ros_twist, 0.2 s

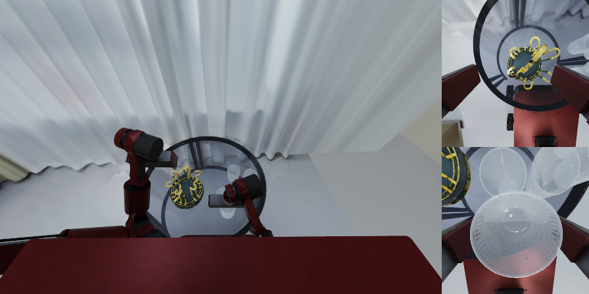R 373 -32 144, 26 0 -97, 0 -100 0, 78. L 479 251 309, 34 0 -94, -1 -100 0, 92. Base. Head 0 48. Camera 94 -2 858, 67 0 -74, -1 -100 -1

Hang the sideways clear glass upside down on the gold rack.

right_twist: {linear: {x: 0.051, y: -0.002, z: 0.188}, angular: {x: 0.50, y: -0.01, z: 0.00}}
right_gripper: {position: 0.060}
left_twist: {linear: {x: 0.013, y: -0.045, z: 0.006}, angular: {x: -0.51, y: 0.13, z: -0.04}}
left_gripper: {position: 0.092}
cmd_vel: {linear: {x: 0.000, y: 0.000}, angular: {z: 0.00}}
head: {pan: 0.00, tilt: 0.00}
